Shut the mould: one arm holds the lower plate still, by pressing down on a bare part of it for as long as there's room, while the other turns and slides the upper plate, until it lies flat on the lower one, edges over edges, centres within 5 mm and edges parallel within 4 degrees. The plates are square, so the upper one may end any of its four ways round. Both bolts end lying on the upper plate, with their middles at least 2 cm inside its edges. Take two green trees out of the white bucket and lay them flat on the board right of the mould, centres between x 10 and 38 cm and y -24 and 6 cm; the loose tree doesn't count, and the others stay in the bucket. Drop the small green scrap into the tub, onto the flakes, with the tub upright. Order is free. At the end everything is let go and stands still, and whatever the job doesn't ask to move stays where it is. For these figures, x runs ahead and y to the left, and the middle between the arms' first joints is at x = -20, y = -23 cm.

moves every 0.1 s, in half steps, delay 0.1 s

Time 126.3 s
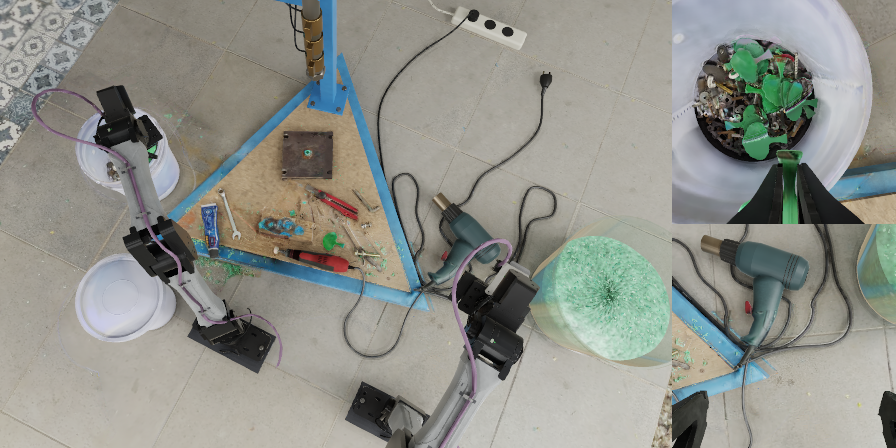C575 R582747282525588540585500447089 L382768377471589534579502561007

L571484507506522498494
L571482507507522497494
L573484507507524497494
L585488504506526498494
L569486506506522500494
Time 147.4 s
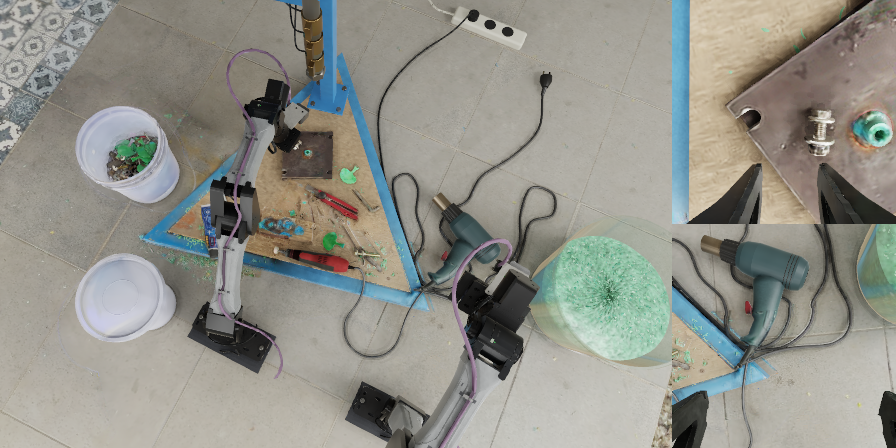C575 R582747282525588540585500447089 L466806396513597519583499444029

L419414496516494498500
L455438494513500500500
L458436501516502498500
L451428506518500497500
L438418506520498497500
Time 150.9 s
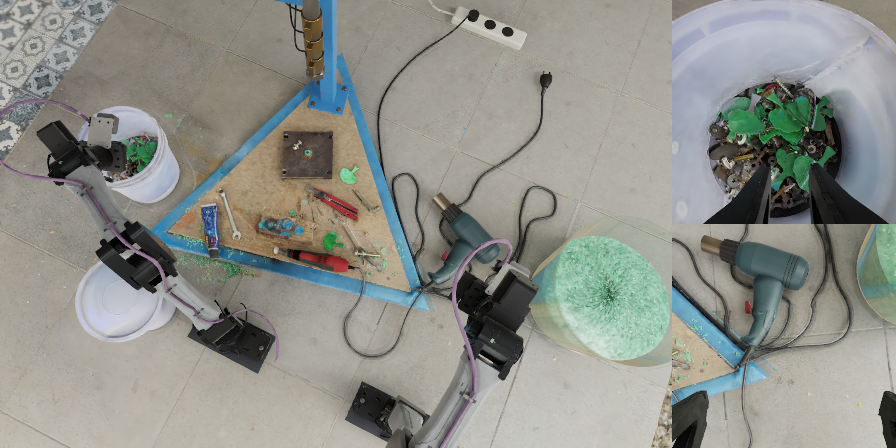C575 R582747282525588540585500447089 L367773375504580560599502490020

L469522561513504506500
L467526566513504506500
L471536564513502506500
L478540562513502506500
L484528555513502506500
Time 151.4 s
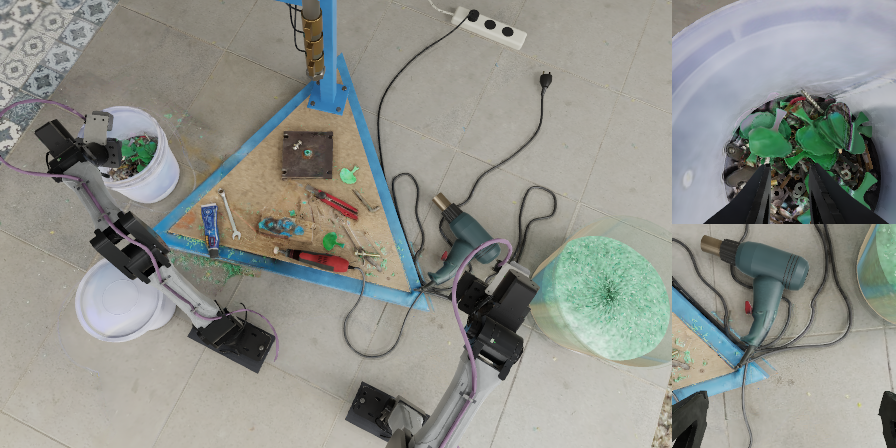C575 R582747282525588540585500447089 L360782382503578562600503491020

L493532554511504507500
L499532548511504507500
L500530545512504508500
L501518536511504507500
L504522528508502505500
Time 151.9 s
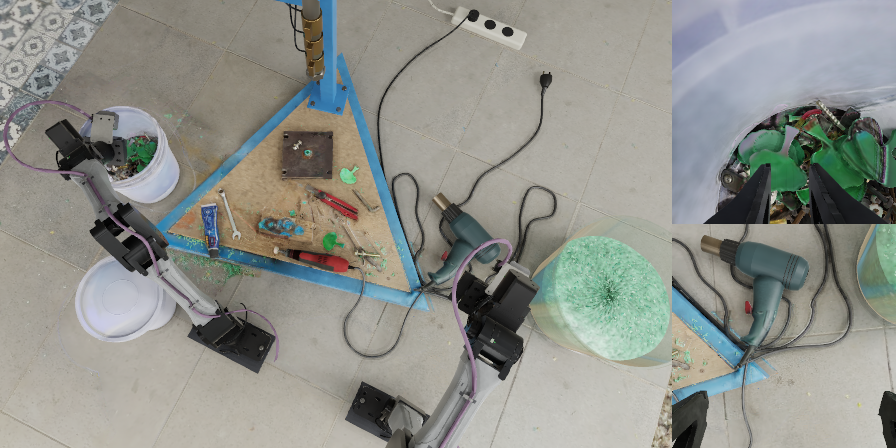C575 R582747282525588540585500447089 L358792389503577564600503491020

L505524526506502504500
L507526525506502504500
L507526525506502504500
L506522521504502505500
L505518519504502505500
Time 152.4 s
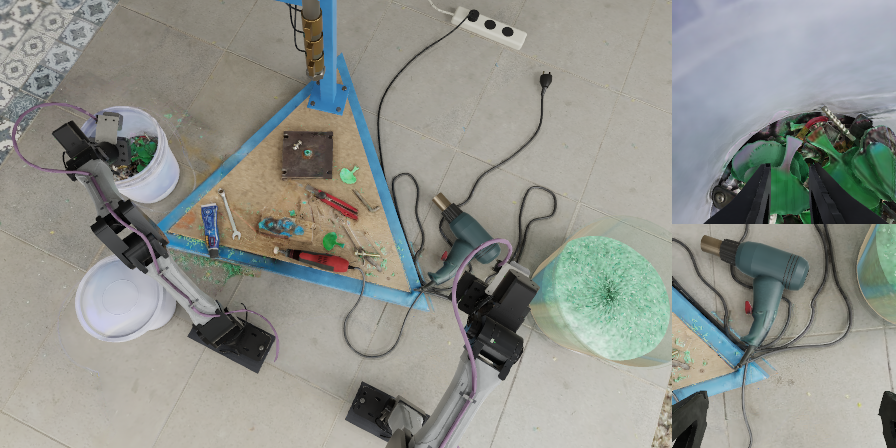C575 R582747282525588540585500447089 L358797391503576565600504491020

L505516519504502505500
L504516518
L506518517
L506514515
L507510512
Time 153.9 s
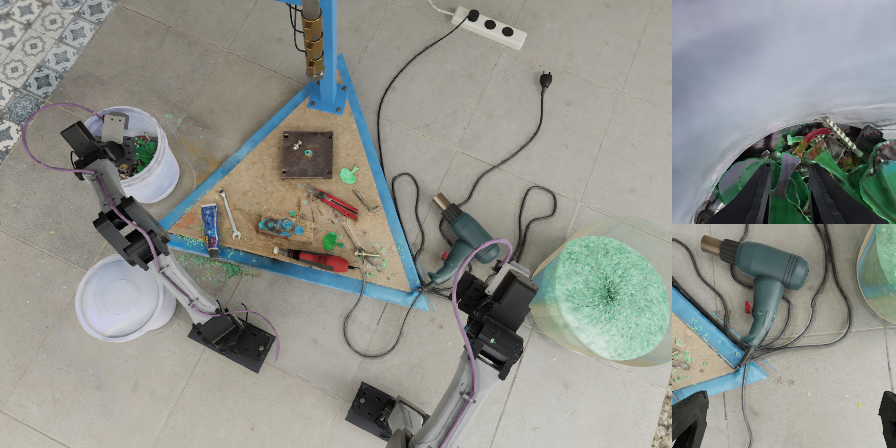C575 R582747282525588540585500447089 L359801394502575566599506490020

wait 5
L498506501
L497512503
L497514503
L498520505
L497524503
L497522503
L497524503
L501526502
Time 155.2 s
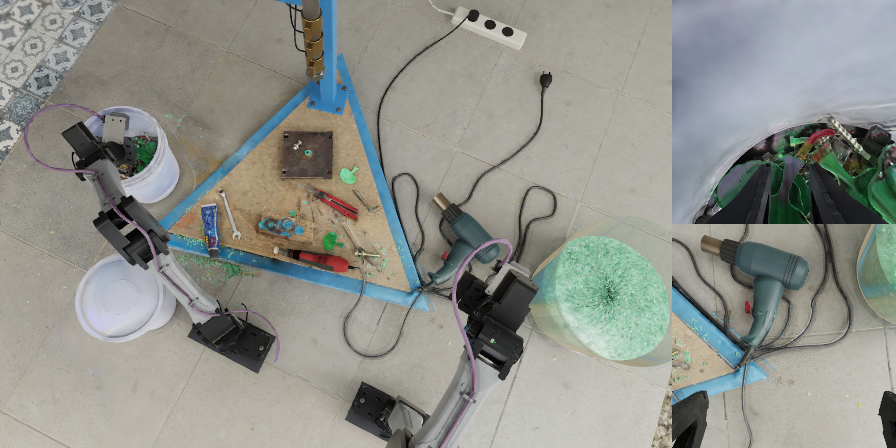C575 R582747282525588540585500447089 L358803394502575566599506490020

L500526500
L501522497
L501520497
L504518499
L502518499
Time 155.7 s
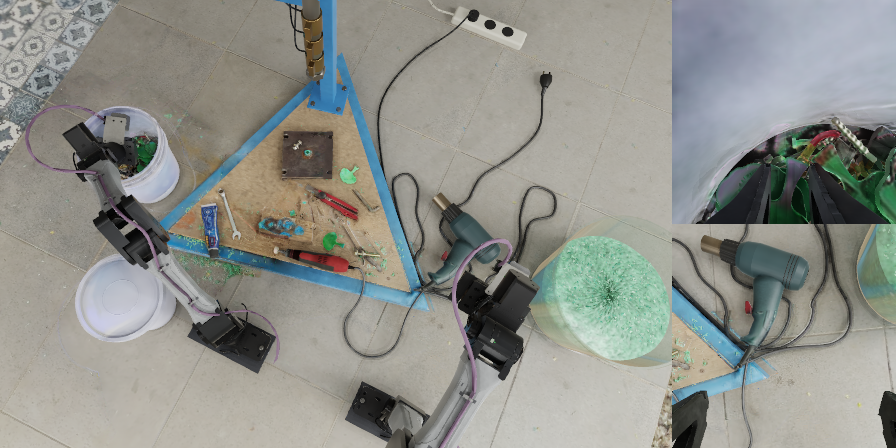C575 R582747282525588540585500447089 L358804395502575567599507490020

L503518497
L503516497
L503510497
L503510497
L503510497
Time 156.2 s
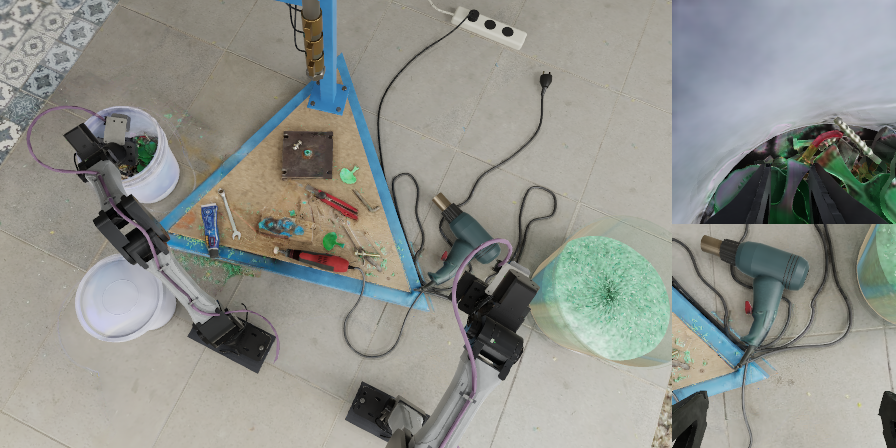C575 R582747282525588540585500447089 L358805395501574567599507490020

L503510497
L503508497
L503508497
L503508497
L503508497
L503508497
L503508497
L503508497
L503508497
L503508497
L503508497
L503508497
L503506497
L503506497
L503506497
L502506495
L503506497497500497481
L503506497497500499481
L501504497497500499492
L500504496499500498492
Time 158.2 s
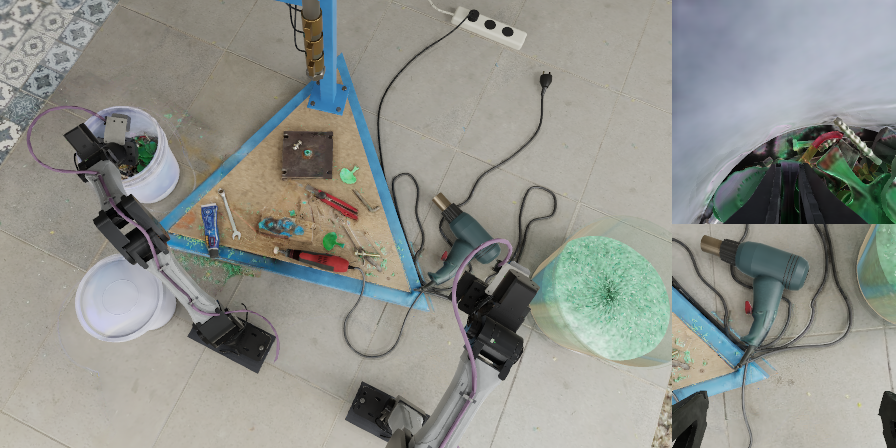C575 R582747282525588540585500447089 L358806395502574567599507490009

L499504496499500498492
L501504497
L504504499
L504504499
L504504499
L504504499
L504504499
L504504499
L504504499
L504496499
L503490497
L504476499
L504460499
L503444497
L500430500
L495398493506500504492
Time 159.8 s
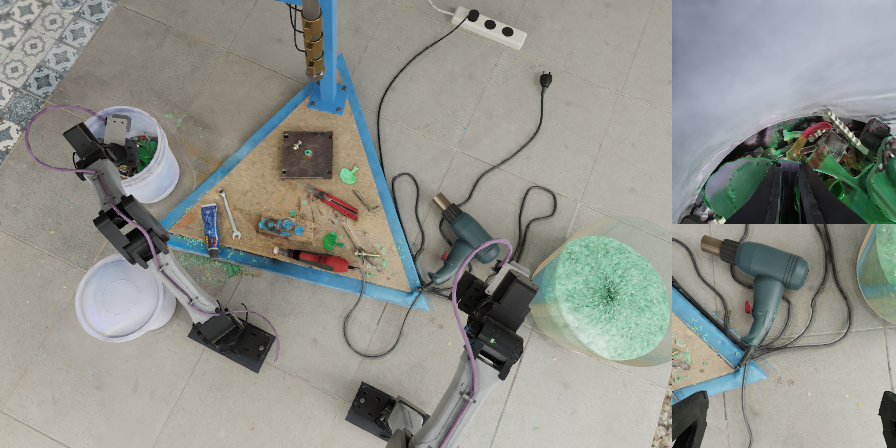C575 R582747282525588540585500447089 L359805393505577563599503489009

L491364488510500509492
L489336483515500511492
L482338492521500516492
L477342507527500520492
L475358520527502522492
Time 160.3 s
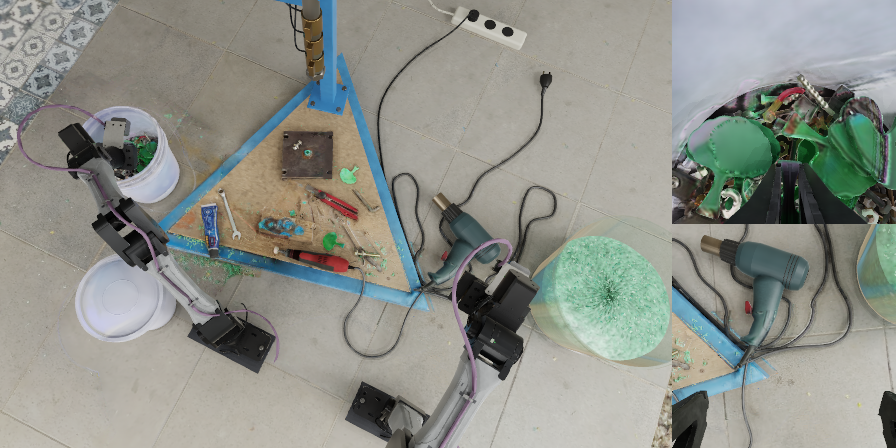C575 R582747282525588540585500447089 L362802387509582556599495490009

L482346513527502522492
L482352513527502522492
L480358516529502521492
L484350508530488523492
L482358509527488522492
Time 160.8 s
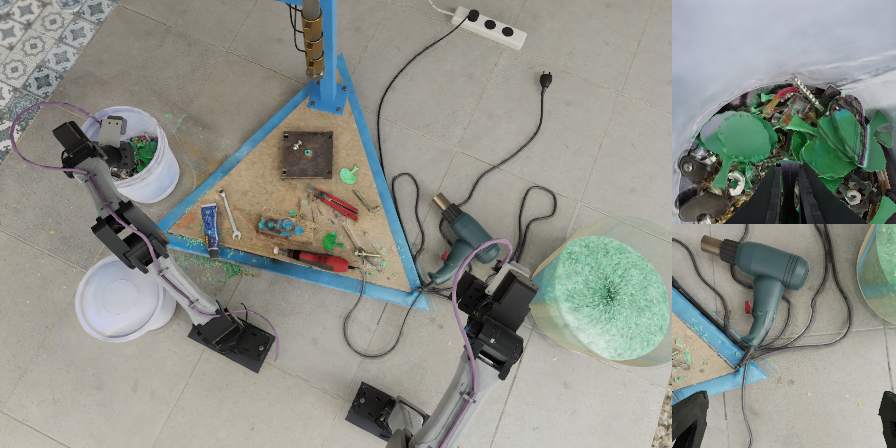C575 R582747282525588540585500447089 L362797385509582556599495490009

L487348500528476524492
L479358512529482525492
L488366502526472524492
L493368503526464524492
L502368495526456524492
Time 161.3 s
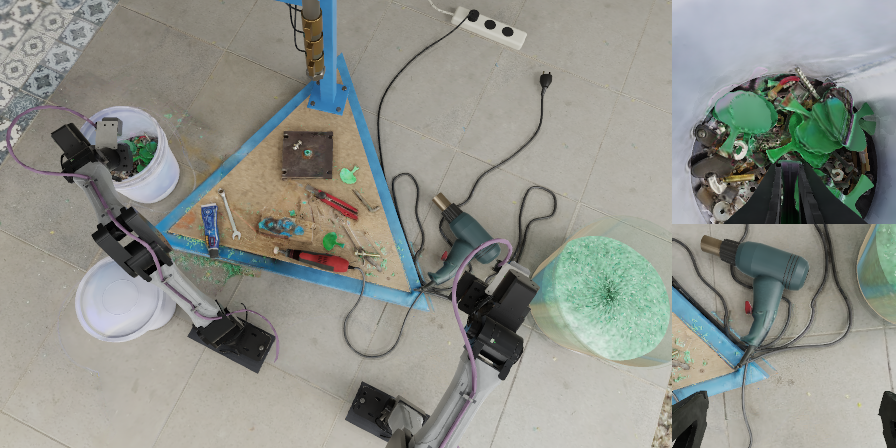C575 R582747282525588540585500447089 L364791380502583555600497502009

L502356499529452525492
L489330511531462527492
L482346515530474523492
L477338517530482523492
L477356517527488522492
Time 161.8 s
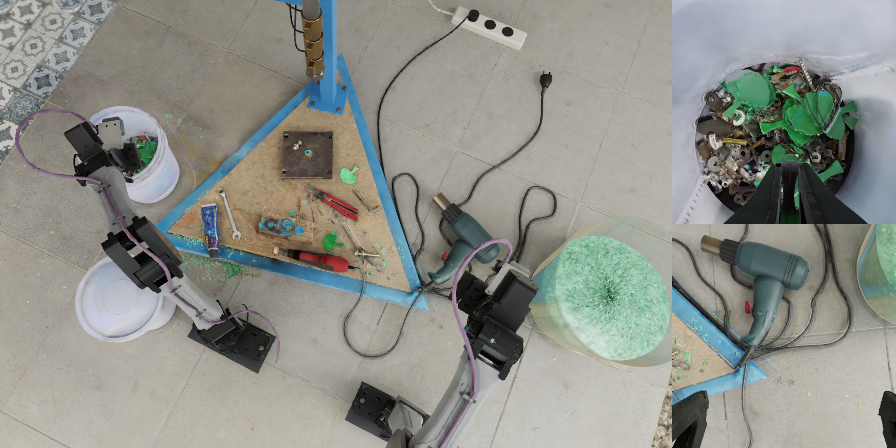C575 R582747282525588540585500447089 L367783376488584553598501522009

L481362518527492522492
L486374518529496521492
L487382518529496519492
L488382519529498519492
L486382520529498521492
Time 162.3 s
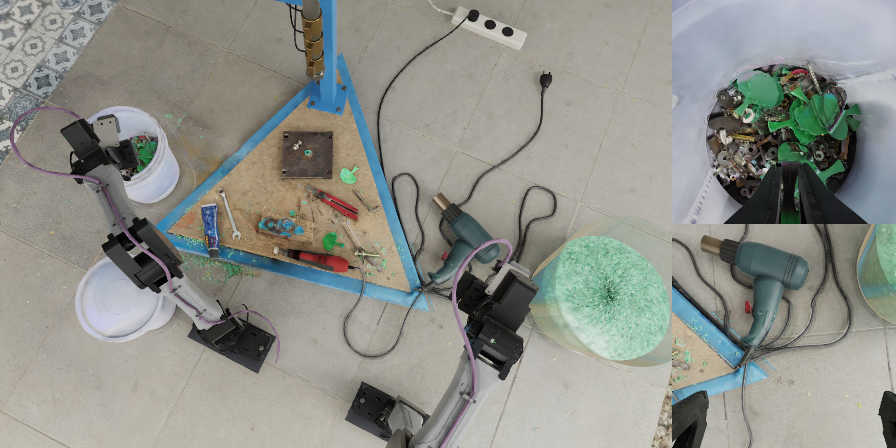C575 R582747282525588540585500447089 L366780376485584552597501525009

L488388519527498520492
L489408517523498517492
L492440514517500511492
L497478508508500505492
L499504503
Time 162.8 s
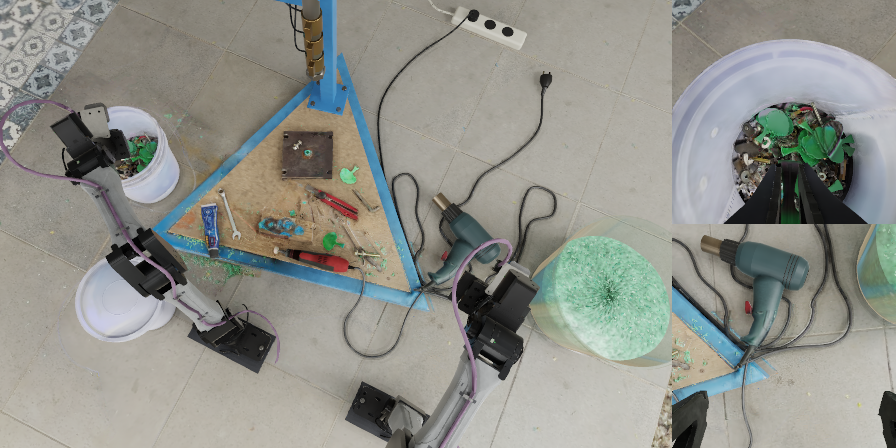C575 R582747282525588540585500447089 L365765378478575562596507527009

L500512500
L501514497
L501514497
L503514497
L503512497
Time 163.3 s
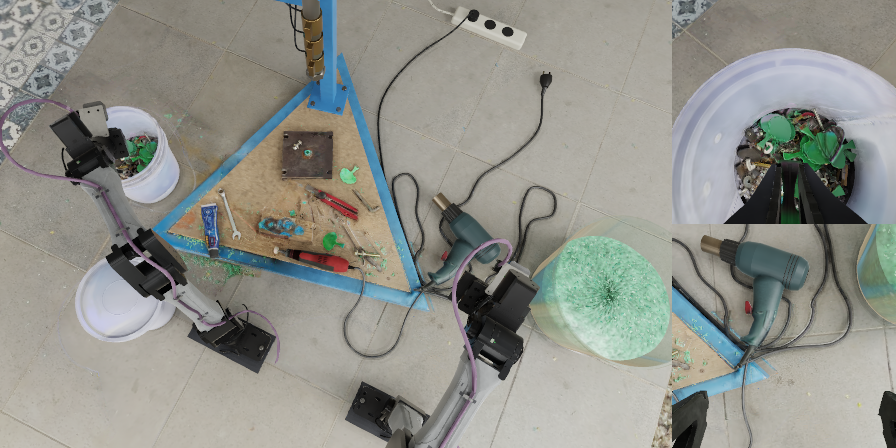C575 R582747282525588540585500447089 L364764379477574563596507527009

L501512497
L500506500
L500504500
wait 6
L524504495497508499493
L547504489497516499492
L575502483499524498493
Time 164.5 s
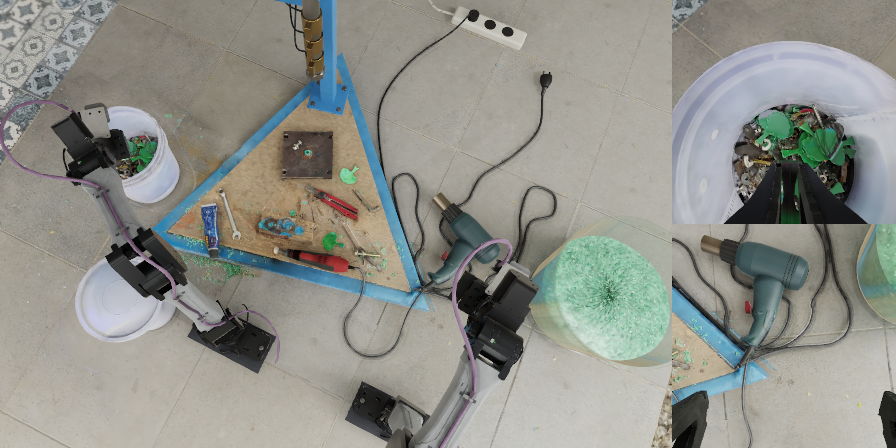C575 R582747282525588540585500447089 L365767378478576562596506526008

L594482482503530501493
L599460484510534505493
L572456492513528506493
L571464490510528505493
L575474489508530503493
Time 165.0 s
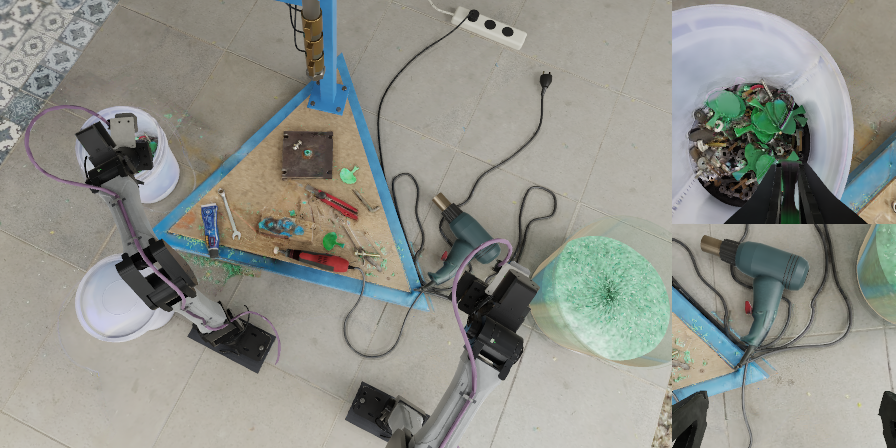C575 R582747282525588540585500447089 L381768374489577563599505511008

L592482484507534502493
L575476489507530502493
L575476489509530501493
L578480486507530502493
L594488477504534500493
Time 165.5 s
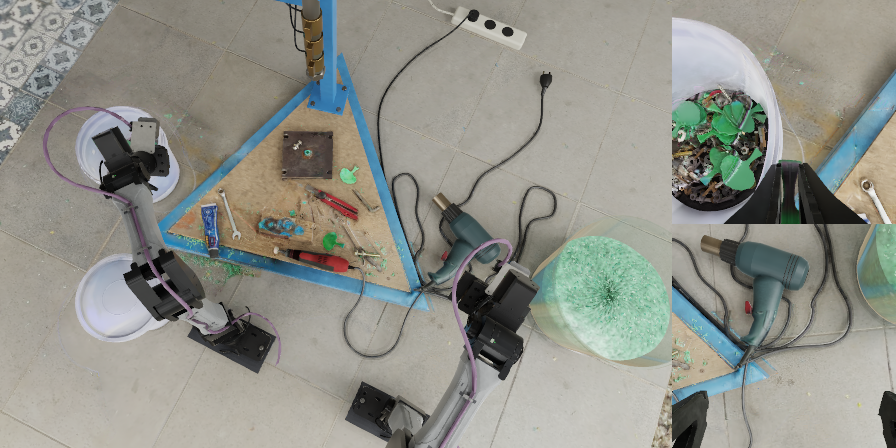C575 R582747282525588540585500447089 L395768371499577564600505495008

L575484484507528502493
L573486483507526502493
L576494480506526500493
L590498479506528500493
L572492486506524500493
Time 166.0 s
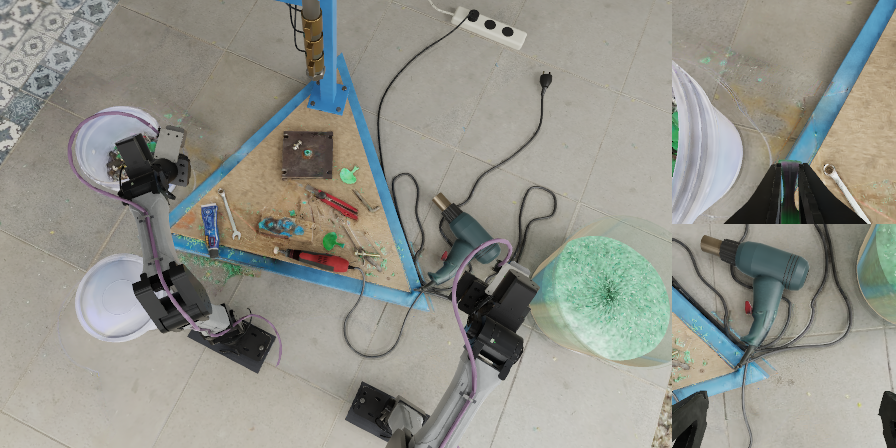C575 R582747282525588540585500447089 L410770367510577563598505479008

L570492487508522499493
L572496486509522501493
L586506478506526500493
L569496485506522500493
L565496486508520499493
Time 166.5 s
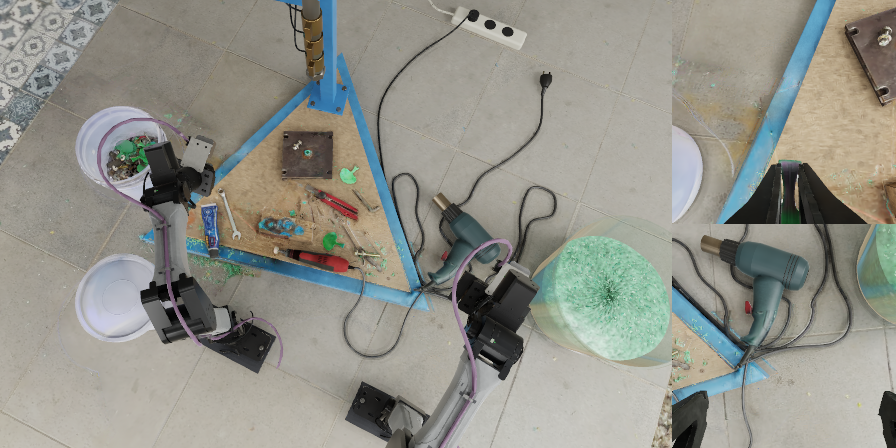C575 R582747282525588540585500447089 L425773363519577560593505465008

L569500485508522499493
L584508479508526499493
L567500485508520499493
L565498486508520499493
L570498487510520498493
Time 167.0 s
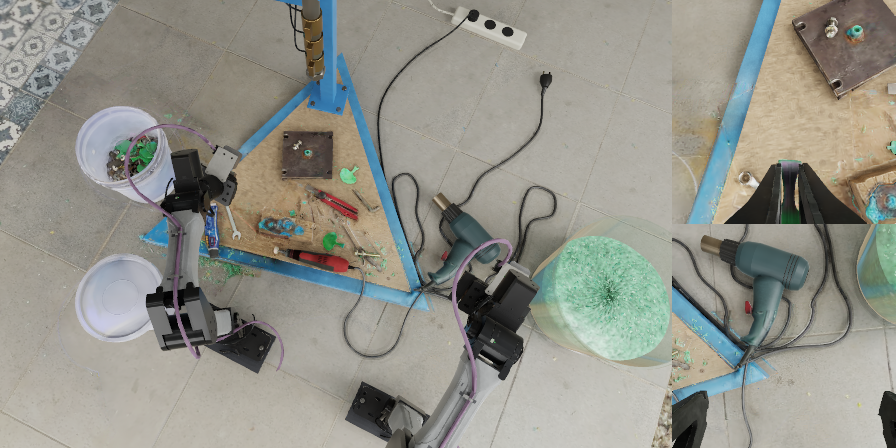C575 R582747282525588540585500447089 L439777359527577558588505453008

L585506481508524499493
L565502484508518499493
L560502488506516498493
L562502487507516497493
L577508484506520498493
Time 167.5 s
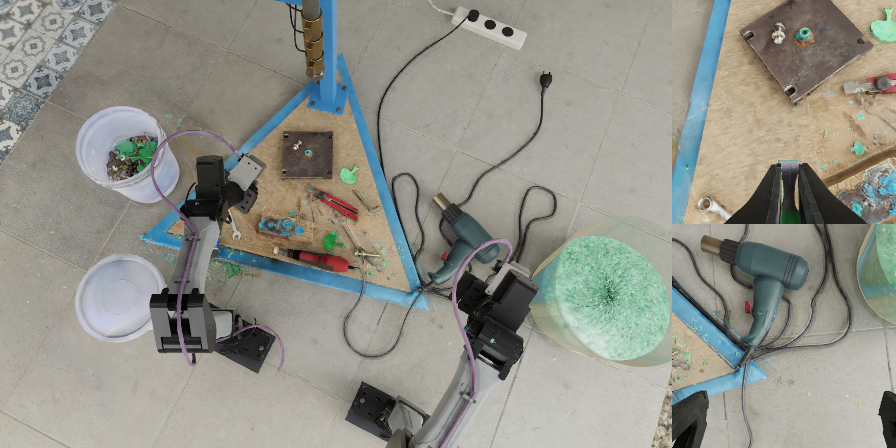C575 R582747282525588540585500447089 L453781355535577554580505441008

L561504486506516498493
L558502489506514500493
L562506487506514500493
L575512483506516500493
L559510486504512499493
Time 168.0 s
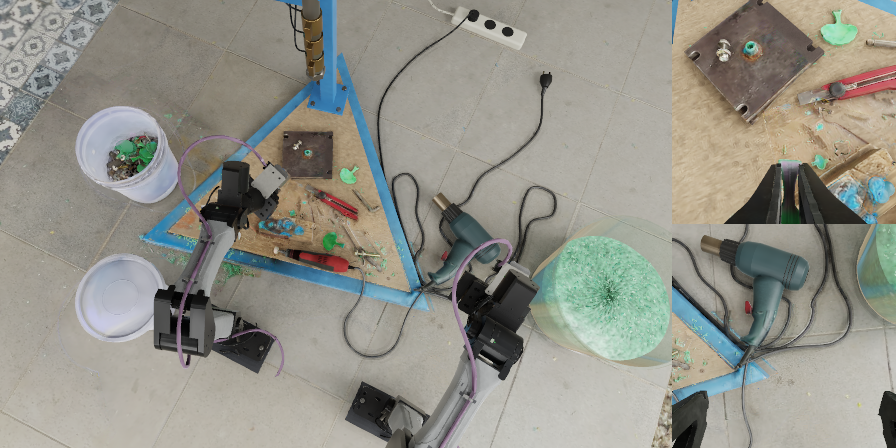C575 R582747282525588540585500447089 L467784351542576549571505430008

L554510490504512499493
L559514493504514499493
L573524485502516499493
L559524486500514500493
L557522487502512499493
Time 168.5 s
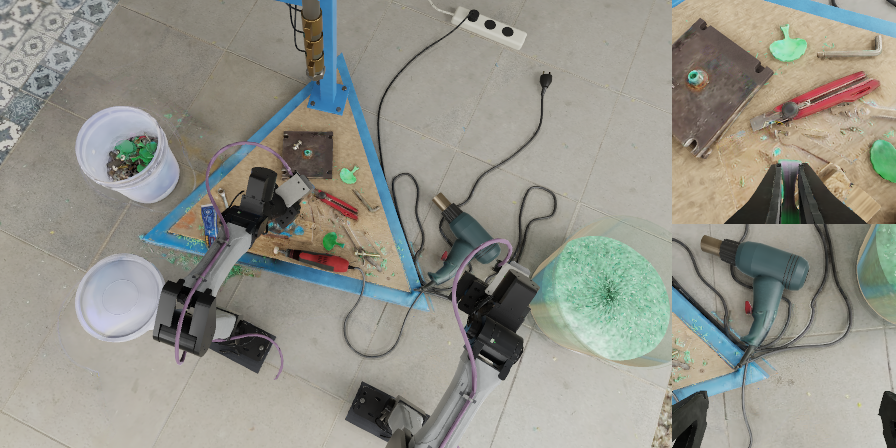C575 R582747282525588540585500447089 L482787346549575544561506421008

L560520490502514499493
L574526487502516499493
L560522488502514499493
L559518493502512499493
L564516493504514499493
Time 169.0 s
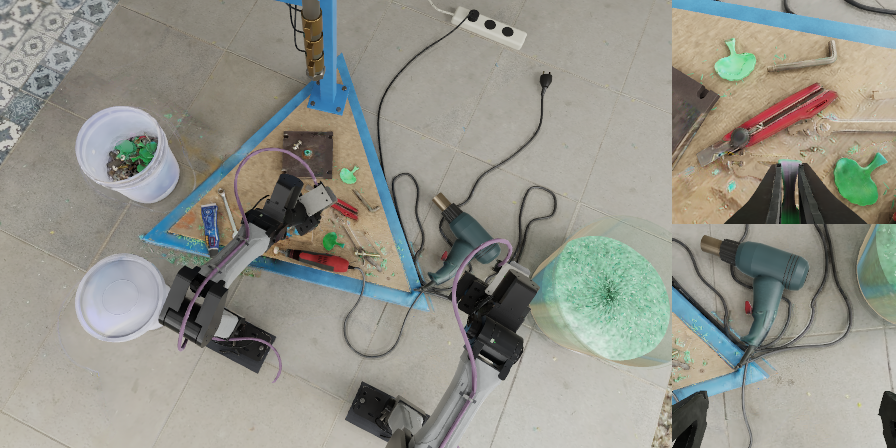C575 R582747282525588540585500447089 L495792342554576537551505414008

L579520489504518499493
L564510495504514499493
L566502501507512495493
L572500503507514495493
L587508497507518495493
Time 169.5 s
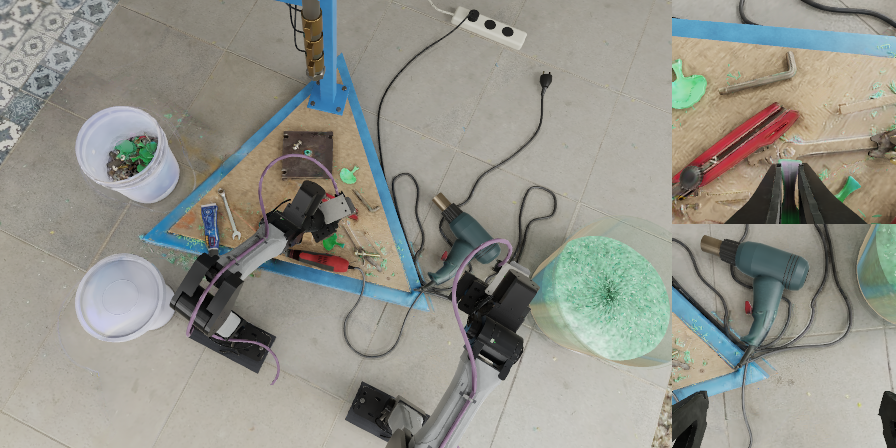C575 R582747282525588540585500447089 L507798338557577529541505409008

L570506497505514496493
L568506498505514496493
L571508497505516496493
L586514495505520496493
L566510494503516497493
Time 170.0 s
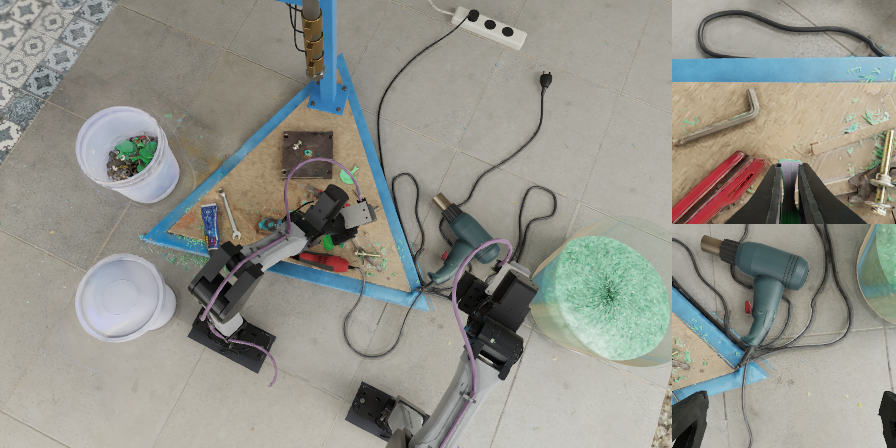C575 R582747282525588540585500447089 L521802335561576523530505405008

L552524495503512497493
L540532500505510496493
L539536500505508496493
L530536501505508496493
L524526506504506494493
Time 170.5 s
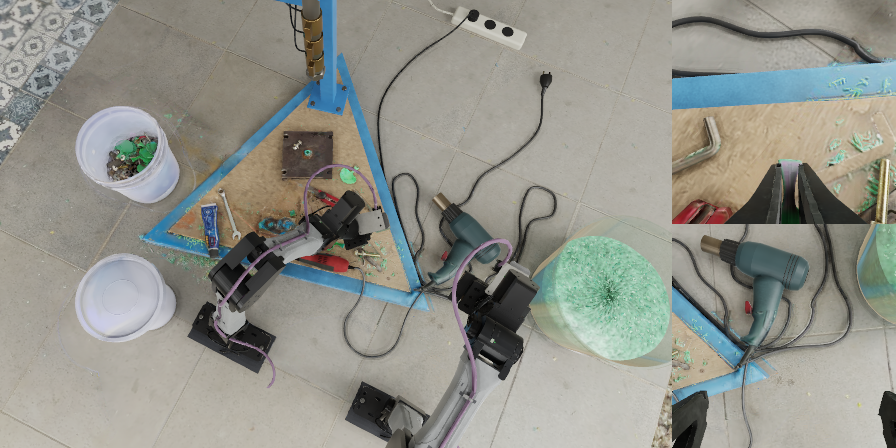C575 R582747282525588540585500447089 L528810332561577518523505403008

L516524509504504494493
L511524507503502497493
L508522503
L504516500
L504520499
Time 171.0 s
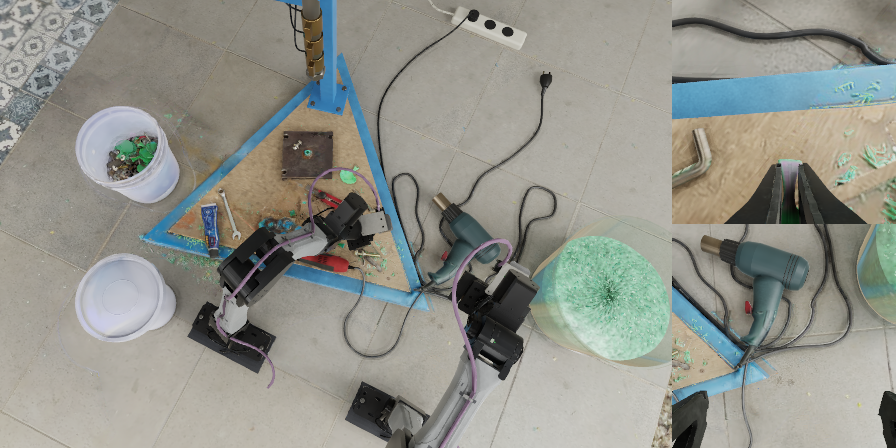C575 R582747282525588540585500447089 L531814333563575519522506403008

L501524497
L501528497
L499530496
L500522496
L500514496
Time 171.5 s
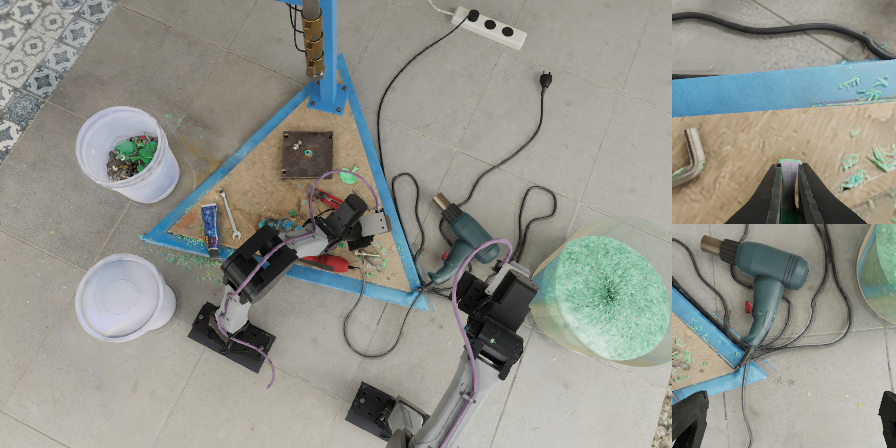C575 R582747282525588540585500447089 L531817333563575519522506403008

L501510497
L501510497
L500510496
L500510496
L500510496
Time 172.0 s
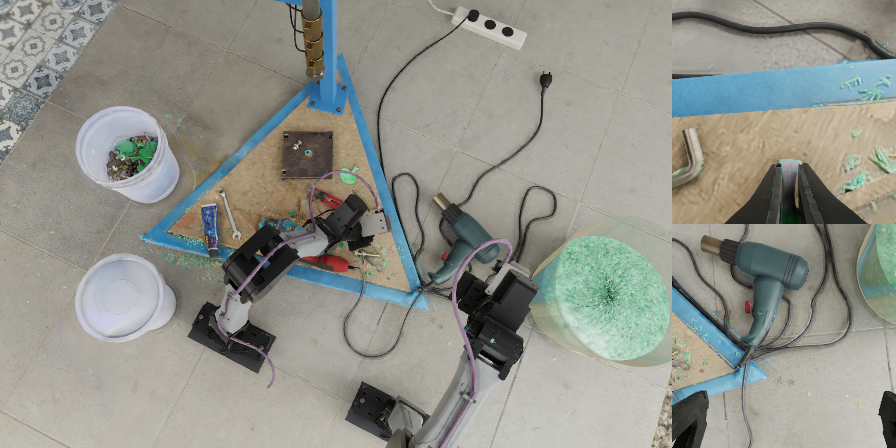C575 R582747282525588540585500447089 L531817334563575519522506403008

L500508496
L500504496
hold
hold
hold
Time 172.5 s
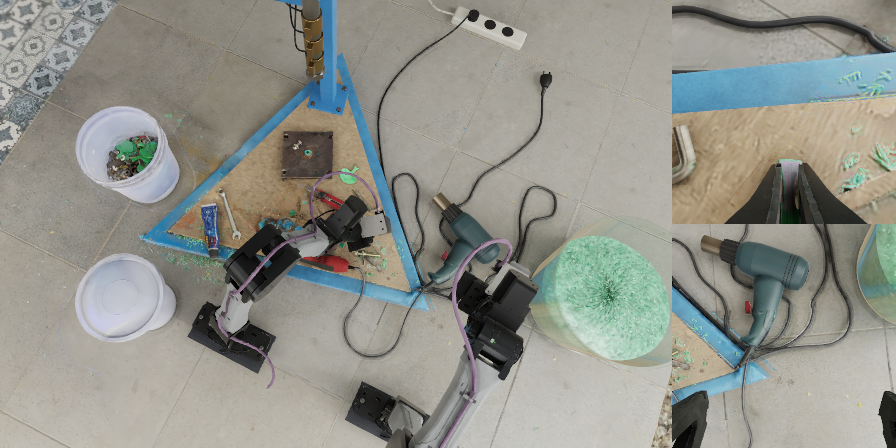C575 R582747282525588540585500447089 L531818333563575519522506403008

hold
L500498500500502500514
L500498500500500500515
L500498500499500498512
hold
L500486500
L500474500
